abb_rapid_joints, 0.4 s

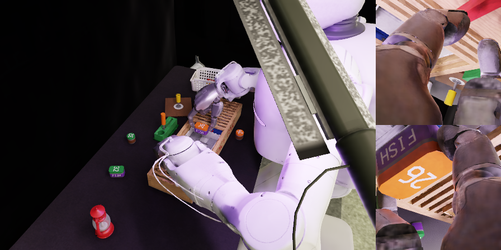R joints 26 -24 44 117 -130 47 -38, 351 1 102, -2 15 -99, -100 -10 1, 50, tips -53 -65 202, -51 -127 202, -26 -77 96, -5 -81 91, 14 -87 80. L joints 22 -71 49 115 -108 13 0, 358 188 104, -7 -36 -93, 98 -18 0, 16, tips -40 83 193, -39 105 192, -22 72 103, -2 75 100, 16 82 88. Camera 82 756 804, 30 -69 -66, -91 -40 1
T_ROB_R: MoveAbsJ [25.6,-24.3,43.8,117.2,-129.5,47.4,-38.3], vmax, fine, tool0;
T_ROB_R: g_MoveTo 50.3;
T_ROB_R: Set_thumb [-53.5,-64.7,201.5];
T_ROB_R: Set_index [-51.4,-127.2,201.8];
T_ROB_R: Set_middle [-25.6,-77.0,96.2];
T_ROB_R: Set_ring [-5.2,-81.2,91.4];
T_ROB_R: Set_little [14.0,-86.7,80.5];
T_ROB_L: MoveAbsJ [21.8,-71.2,49.2,114.5,-108.5,12.6,0.3], vmax, fine, tool0;
T_ROB_L: g_MoveTo 15.7;
T_ROB_L: Set_thumb [-39.9,83.1,193.3];
T_ROB_L: Set_index [-38.8,104.9,192.0];
T_ROB_L: Set_middle [-21.9,71.9,102.9];
T_ROB_L: Set_ring [-2.0,75.2,100.1];
T_ROB_L: Set_little [16.2,82.2,87.7];

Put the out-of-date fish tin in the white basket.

T_ROB_R: MoveAbsJ [33.7,-43.2,44.3,117.5,-116.6,42.6,-26.6], vmax, fine, tool0;
T_ROB_R: g_MoveTo 30.1;
T_ROB_L: g_MoveTo 18.1;
T_ROB_L: Set_thumb [-39.7,83.7,193.0];
T_ROB_L: Set_index [-38.7,104.4,191.7];
T_ROB_L: Set_little [16.1,82.4,87.6];
